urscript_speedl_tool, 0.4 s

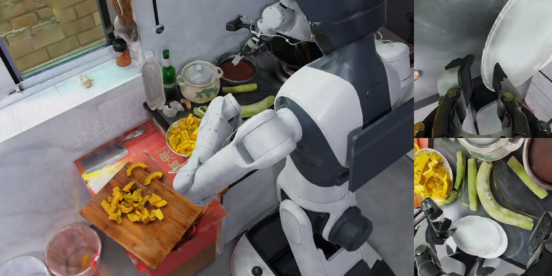R 136 1061 1175, -47 88 5, 57 26 78, 121. L 144 1258 928, 33 93 17, 82 -37 44, 21. Camera 1326, 0 80 60, 100 0 0

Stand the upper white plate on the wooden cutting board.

speedl(in_tool([0.000, 0.000, 0.000, 0.00, 0.00, 0.00]), a=5) # right
rq_move(0) # right
speedl(in_tool([0.002, 0.010, 0.023, -0.36, 0.01, -0.01]), a=5) # left
rq_move(209) # left
